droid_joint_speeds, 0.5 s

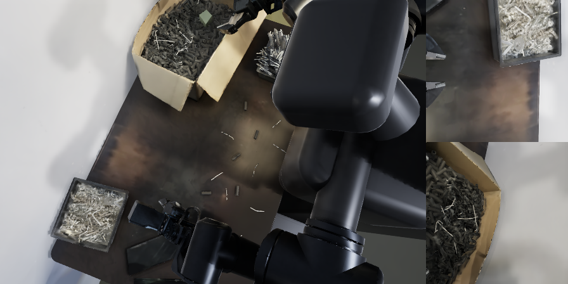R joints 23 -10 -24 -152 15 71 51, 354 -334 267, 78 20 -59, 27 -96 2, 107. L joints 24 6 7 -147 4 89 -11, 306 243 127, 54 -12 -83, -8 -99 9, 28. Camera 162 197 953, 9 -23 -97, -93 -36 0

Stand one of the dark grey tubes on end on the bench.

[0.00, 0.00, 0.00, 0.00, 0.00, 0.00, 0.00, 0.00, 0.07, -0.06, 0.02, 0.04, 0.64, 0.01, 0.70, 0.75]
